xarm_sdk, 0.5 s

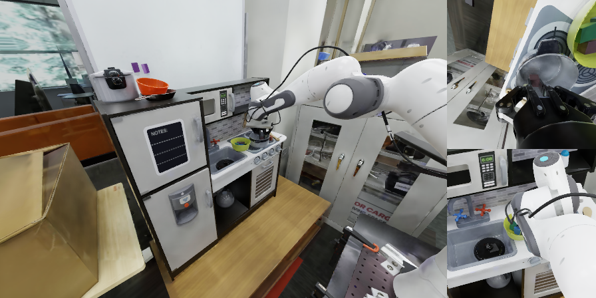R 752 -329 42, 5 -27 -96, 92 38 -6, 24. Camera 204 456 479, 67 -56 -48, -66 -75 -5
arm.set_servo_cartesian([752.2, -329.0, 42.4, -176.4, 15.5, 113.1])
arm.set_gripper_position(230)

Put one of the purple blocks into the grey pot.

arm.set_servo_cartesian([756.6, -331.3, 33.9, -177.7, 16.1, 112.9])
arm.set_gripper_position(0)
